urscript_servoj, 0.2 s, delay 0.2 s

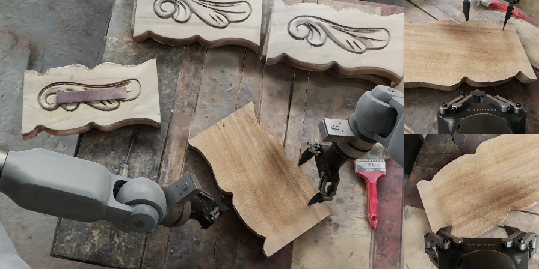R joints 32 48 -104 86 43 -6 -61, 378 -201 22, -33 31 -89, 93 27 -25, 102. L joints -4 -42 86 -126 -92 20 -29, 290 -33 18, 21 -56 -80, -80 -57 19, 0. Camera 88 -11 1183, 30 5 -95, 17 -98 0
servoj([0.5563, 0.8332, -1.8215, 1.5095, 0.7514, -0.1005, -1.0649]) # right
rq_move(0) # right
servoj([-0.0748, -0.7417, 1.4973, -2.1904, -1.6131, 0.3560, -0.5045]) # left
rq_move(255) # left

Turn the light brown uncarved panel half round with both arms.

servoj([0.5543, 0.8390, -1.8223, 1.5070, 0.7486, -0.1015, -1.0638]) # right
rq_move(2) # right
servoj([-0.0711, -0.7469, 1.4995, -2.1815, -1.6105, 0.3538, -0.5014]) # left
